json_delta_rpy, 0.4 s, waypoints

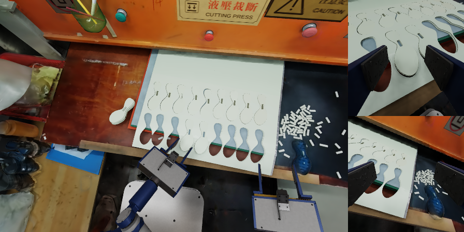R 393 -403 174, 94 -1 -34, 10 -94 33, 86. L 434 -102 92, 72 -41 -56, -49 -87 1, 52. Camera 372 -119 776, 25 10 -96, 14 -99 -6

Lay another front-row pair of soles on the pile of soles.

{"right": {"position": {"x": 0.0, "y": -0.2, "z": -0.1}, "rotation": {"roll": 0.0, "pitch": 0.0, "yaw": -0.1}}, "left": {"position": {"x": 1.3, "y": -3.1, "z": -10.9}, "rotation": {"roll": 0.2, "pitch": 0.3, "yaw": 0.2}, "grip": 0.59}}
